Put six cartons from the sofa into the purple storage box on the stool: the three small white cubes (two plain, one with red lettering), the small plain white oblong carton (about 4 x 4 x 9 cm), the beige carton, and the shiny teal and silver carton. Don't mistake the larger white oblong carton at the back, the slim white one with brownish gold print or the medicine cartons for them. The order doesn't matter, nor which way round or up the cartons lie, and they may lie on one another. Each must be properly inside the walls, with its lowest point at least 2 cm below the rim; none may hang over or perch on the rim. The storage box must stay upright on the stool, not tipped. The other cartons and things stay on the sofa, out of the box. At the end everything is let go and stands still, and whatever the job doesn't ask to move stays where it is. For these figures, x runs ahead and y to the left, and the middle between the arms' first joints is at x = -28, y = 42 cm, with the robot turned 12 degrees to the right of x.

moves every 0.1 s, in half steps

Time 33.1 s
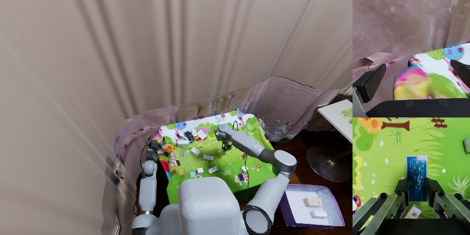C551 R595796404525597508529500404025e631704330 L457783433509528596600500491100e450780269

R611504415500508500490e583468411
R614502417499508498490
R612502417500508500490
R610502418500508500490
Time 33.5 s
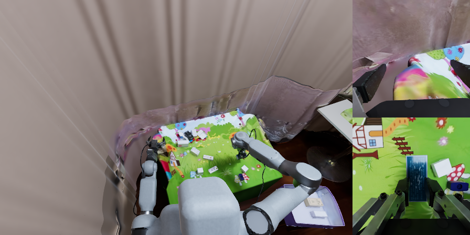C551 R619797388526596506522501402025e646699310 L457783433509528596600500491100e450780269

R611504415500510500490
R611506415500510500490e542474395
R613506415500510500490e533474393
R614504417500510500490
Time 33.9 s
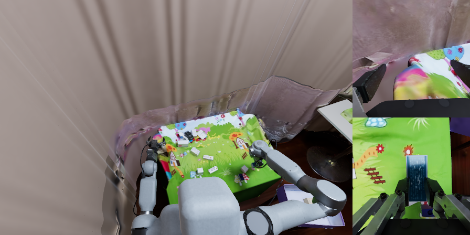C551 R643797371526596505515501401025e654695288 L457783433509528596600500491100e450780269

R613502419500510500490
R614502419500510500490
R614504419500510500490
R618504418500512500490
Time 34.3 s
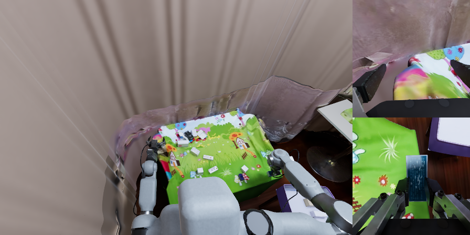C551 R666798355526597503508501400025e656695268 L457783433509528596600500491100e450780269

R618504418500512500490
R620506417500512500490
R620508417499512498490e489524430
R622514415498512499490e487532439
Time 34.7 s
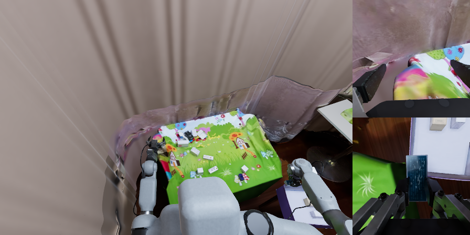C551 R690799338527596501502500400025e655696253 L457783433509528596600500491100e450780269

R614520419501512502490
R609524428502510499490
R603530428500508500490
R572528445e494524487
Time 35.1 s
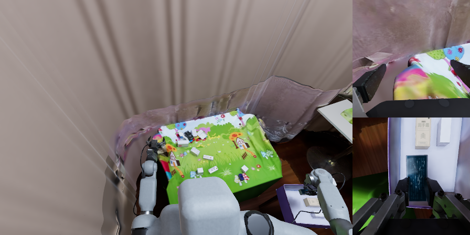C551 R710803324526597500497501400025e653699247 L457783433509528596600500491100e450780269

R550520457e494530487
R519512486
R506502498
hold
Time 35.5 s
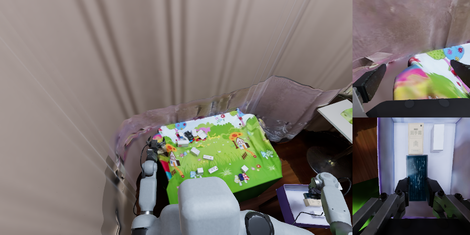C551 R715805321526597499496501400025e653702246 L457783433509528596600500491100e450780269

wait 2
R502516501
R503530503
R509560502
R513584503e508516545
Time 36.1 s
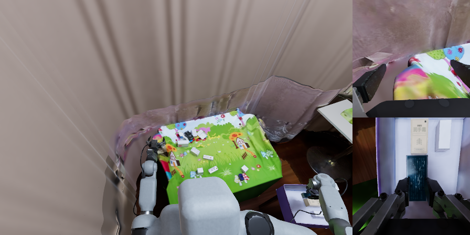C551 R716814323526597501496502400025e654701251 L457783433509528596600500491100e450780269

R515604496e510518559
R514614498
R511600495
R516584483493500496490e498542546
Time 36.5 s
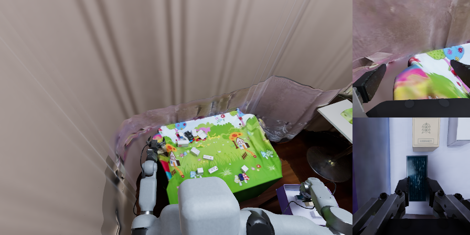C551 R717834323526597500496501400025e656703265 L457783433509528596600500491100e450780269

R513570486e486588495
R499568502e481602483
R494546514
R503522510
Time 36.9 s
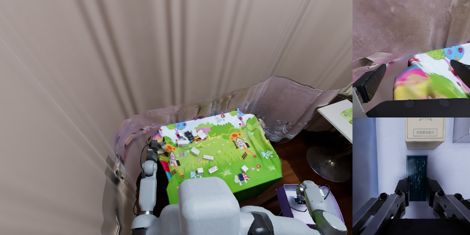C551 R718845322526596499496500400025e653718264 L457783433509528596600500491100e450780269

R505510503
R501506498e496514493
Re498508492
hold
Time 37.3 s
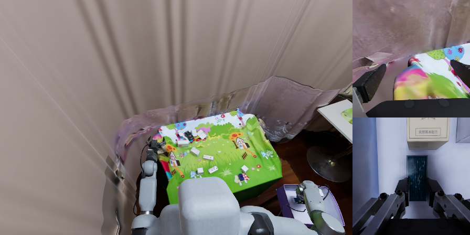C551 R718846323526596499496500400025e652720264 L457783433509528596600500491100e450780269

hold
hold
R501498498500500500520
R499498498500500500520
R501498502502500499517
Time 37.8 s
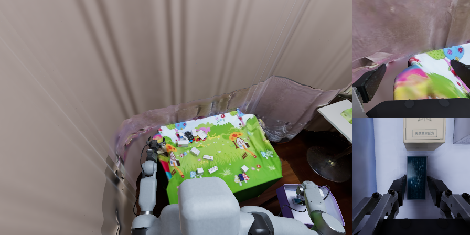C551 R718846322526596499495500400040e652720263 L457783433509528596600500491100e450780269

R499498504502500499506e498508494
Re496508495
R496502501
hold
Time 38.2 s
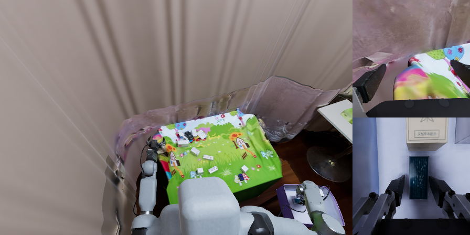C551 R718846323527596499495501400044e652721263 L457783433509528596600500491100e450780269

hold
hold
hold
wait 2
R500482500
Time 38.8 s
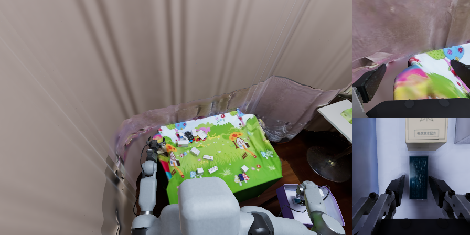C551 R718846322526596499495501400044e652720262 L457783433509528596600500491100e450780269

R500466500
R503424503
R501396502e510442460
R500374506e496476433
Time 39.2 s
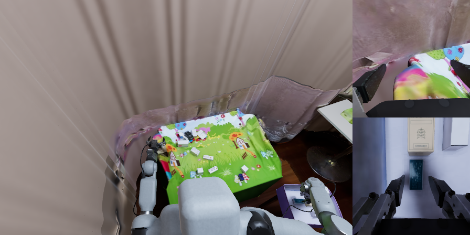C551 R718830322526596498495499400044e654710258 L457783433509528596600500491100e450780269

R491364507
R468364527504496499527
R439374544504492499527
R404412558504482499518e486516464
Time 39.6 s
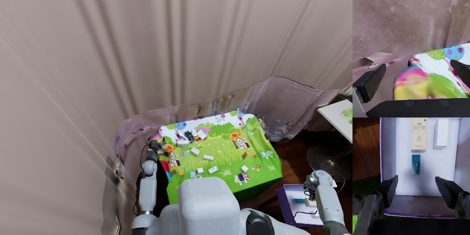C551 R709805325527596498499499400068e652710246 L457783433509528596600500491100e450780269

R386444567503474497505e490514478
R369472567503470497500
R368480570503470497500
R366490562501470498500
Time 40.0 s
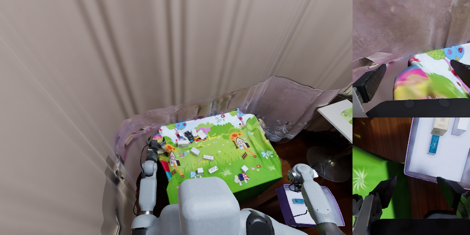C551 R685799338529596506517501402070e651711245 L457783433509528596600500491100e450780269

R366490562501470498500
R365490560499470498500e517466545
R367490560499470496500e521460561
R367492560501470496500
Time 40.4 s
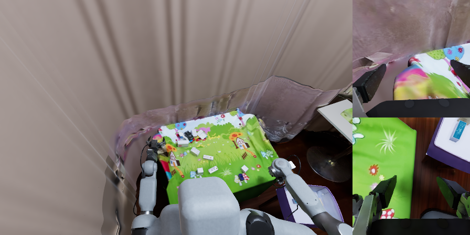C551 R659796351530595512536500407070e654705255 L457783433509528596600500491100e450780269

R366494556501470498500
R367496558501470498500
R367498560501470498500
R379510552499476498500
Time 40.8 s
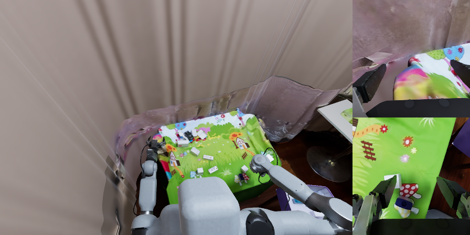C551 R632795364528594519554501416070e656695275 L457783433509528596600500491100e450780269

R394520544499482498500
R429524528499490498500
R456524514
R483516505
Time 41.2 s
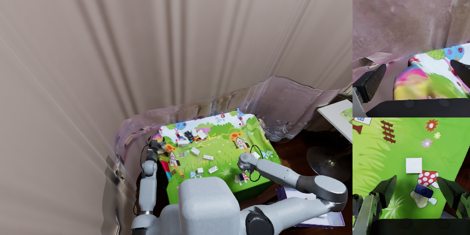C551 R618799369528594521559501419070e653687294 L457783433509528596600500491100e450780269

R499506502
hold
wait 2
R506516507500498500500
R510534512
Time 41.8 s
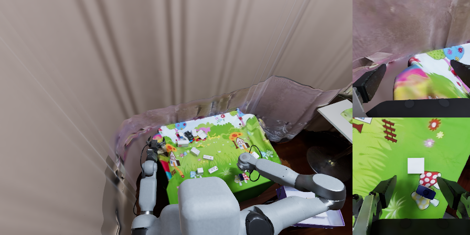C551 R618802370527594522560501420070e652687296 L457783433509528596600500491100e450780269

R518560514
R523576516
R526570511
R525558508e494526522
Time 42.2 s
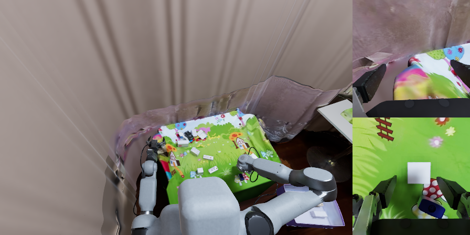C551 R622815374527594521560501420070e649689303 L457783433509528596600500491100e450780269

R518540505e498528509
R510528506
R505512505500500500460
R501502502500500500460
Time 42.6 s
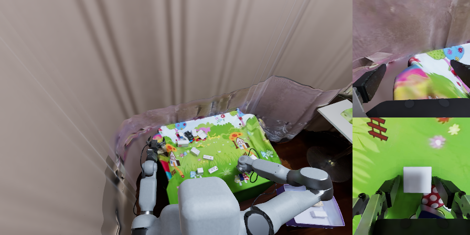C551 R624819374528594521560500420050e649692305 L457783433509528596600500491100e450780269

R499498502500500500460
R499498502500500500460e502510493
R499500502500500500468e502510493
R500500500500500500468
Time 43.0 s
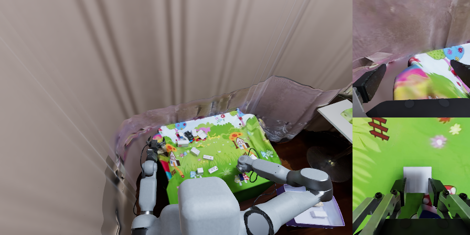C551 R623819374528594521560500420033e649693304 L457783433509528596600500491100e450780269

R502500499500500500468
hold
hold
hold
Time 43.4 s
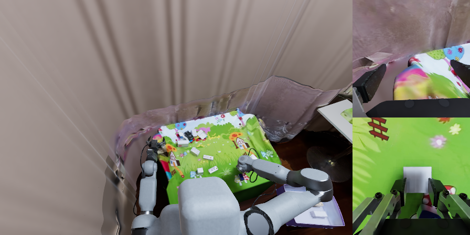C551 R624819374527594521560500420033e649693304 L457783433509528596600500491100e450780269

hold
hold
hold
R500482500
R500464500
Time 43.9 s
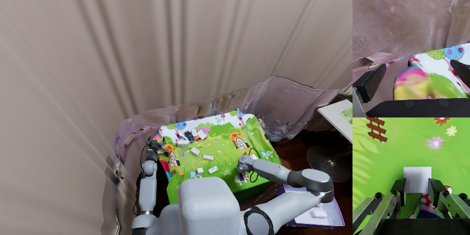C551 R624817374528594520560499420033e650693301 L457783433509528596600500491100e450780269

R504424499
R509396493
R544404471504506501490
R574424446504512501490
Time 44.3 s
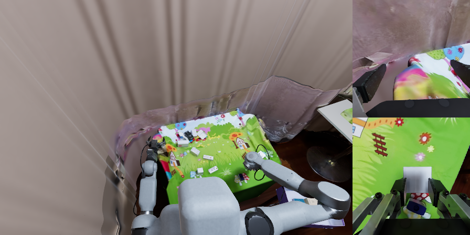C551 R632800368529594520558499418033e654693284 L457783433509528596600500491100e450780269

R599462421501522502490
R602484424503526503490
R609498420501526502490
R611500420500526500490
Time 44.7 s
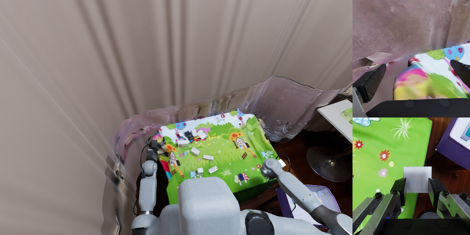C551 R654797351531594514543500410033e655701257 L457783433509528596600500491100e450780269

R614500419502528499490
R616502416502528499490
R618504416500528500490
R616502418500528500490
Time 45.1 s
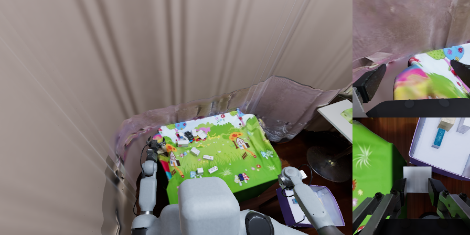C551 R678798334534594508525500403033e650705239 L457783433509528596600500491100e450780269

R618504418502528499490
R618506416502528499490
R619512413500528500490
R618516416500528500490
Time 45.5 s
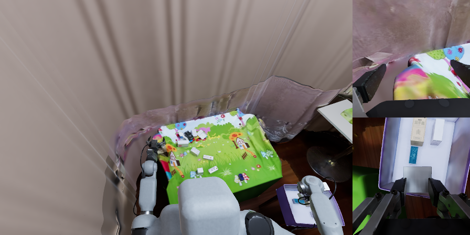C551 R701799317535594502506500400033e647707231 L457783433509528596600500491100e450780269

R609524420500522500490
R600530427500516500490
R572526445500510500490
R547520460498506501490
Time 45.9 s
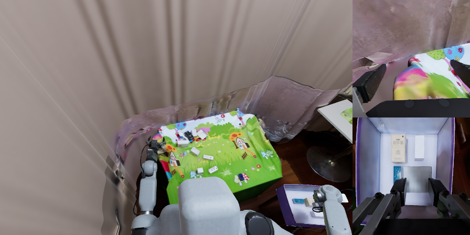C551 R718804304534594499496500400033e646707230 L457783433509528596600500491100e450780269

R520510484
R505504496e498510499
R499502504e497510497
R497502503
